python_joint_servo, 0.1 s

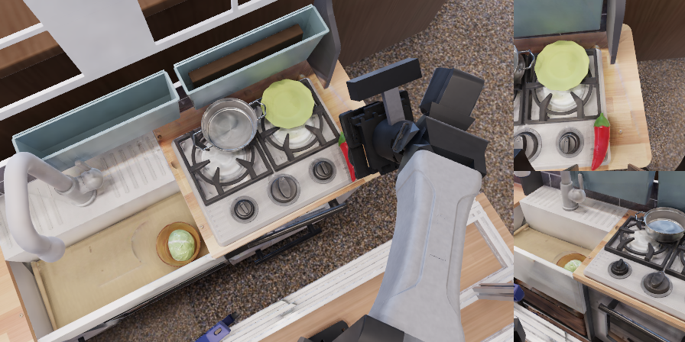R joints -51 94 72 -46 -23 -42, 252 -247 88, 52 -2 -85, -7 -100 -2, 55. Camera 154 9 746, 22 -12 -97, -45 -89 1
arm.servo_j([-0.888, 1.647, 1.258, -0.794, -0.403, -0.729])
arm.gripper.move(0.055)

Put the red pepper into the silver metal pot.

arm.servo_j([-0.819, 1.732, 1.247, -0.664, -0.354, -0.632])
arm.gripper.move(0.048)
